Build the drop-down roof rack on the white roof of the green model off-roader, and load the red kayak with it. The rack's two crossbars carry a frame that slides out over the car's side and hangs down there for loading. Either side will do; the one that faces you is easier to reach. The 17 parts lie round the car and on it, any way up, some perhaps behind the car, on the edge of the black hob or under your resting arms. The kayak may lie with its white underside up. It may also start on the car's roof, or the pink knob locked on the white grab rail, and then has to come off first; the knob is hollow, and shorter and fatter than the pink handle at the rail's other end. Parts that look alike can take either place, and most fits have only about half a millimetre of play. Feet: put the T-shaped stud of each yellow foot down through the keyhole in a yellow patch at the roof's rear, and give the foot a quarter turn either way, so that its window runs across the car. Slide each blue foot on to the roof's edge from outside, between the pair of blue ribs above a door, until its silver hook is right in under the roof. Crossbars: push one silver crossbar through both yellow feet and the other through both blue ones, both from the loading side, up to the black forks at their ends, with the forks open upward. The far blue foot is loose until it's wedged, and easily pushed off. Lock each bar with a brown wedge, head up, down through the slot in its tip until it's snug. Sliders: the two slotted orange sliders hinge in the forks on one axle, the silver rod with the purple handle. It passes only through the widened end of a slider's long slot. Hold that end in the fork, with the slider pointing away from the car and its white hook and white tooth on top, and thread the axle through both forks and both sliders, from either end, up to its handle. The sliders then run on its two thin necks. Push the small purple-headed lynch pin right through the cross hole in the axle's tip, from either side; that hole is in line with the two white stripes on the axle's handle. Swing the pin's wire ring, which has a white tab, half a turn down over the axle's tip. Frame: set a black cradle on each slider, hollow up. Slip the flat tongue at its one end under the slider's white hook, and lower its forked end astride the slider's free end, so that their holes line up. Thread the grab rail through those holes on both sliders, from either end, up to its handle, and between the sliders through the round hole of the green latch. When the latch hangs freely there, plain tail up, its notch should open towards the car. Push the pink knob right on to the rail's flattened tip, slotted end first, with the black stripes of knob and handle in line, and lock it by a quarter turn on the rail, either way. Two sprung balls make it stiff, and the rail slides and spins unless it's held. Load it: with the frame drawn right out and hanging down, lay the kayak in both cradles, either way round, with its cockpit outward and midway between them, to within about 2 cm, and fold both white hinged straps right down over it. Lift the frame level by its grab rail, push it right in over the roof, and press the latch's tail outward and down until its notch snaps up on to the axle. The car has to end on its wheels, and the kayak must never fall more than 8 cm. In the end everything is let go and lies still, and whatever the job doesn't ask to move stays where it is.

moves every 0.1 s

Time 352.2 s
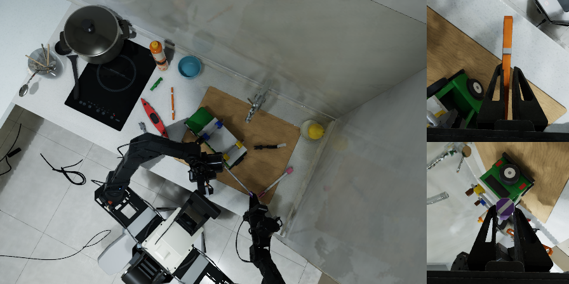C581 R542826246494553585450572451017 L495834260518593468402516490008

L491509496508518499493
L492509496509517500493
L493509496509517499493
L493509495508517500493
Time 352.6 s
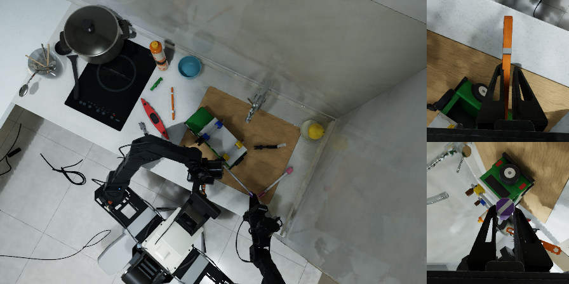C581 R542826246494553585450572451017 L493837259513596475402517514008

L492509496508517500493
L493510496507518500493
L492510496507517500493
L493511496508517500493
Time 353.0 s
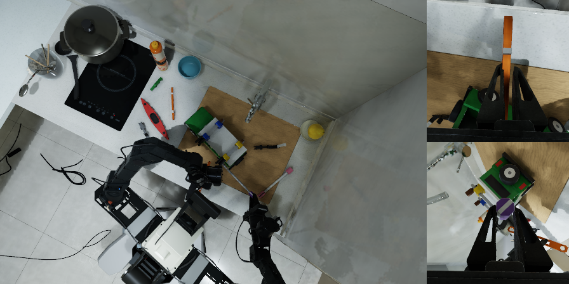C581 R542826246494553585450572451017 L490841258509598484410515541008

L493511495508518501493
L494511496507517501493
L495511497506515501493
L496509498505511501493
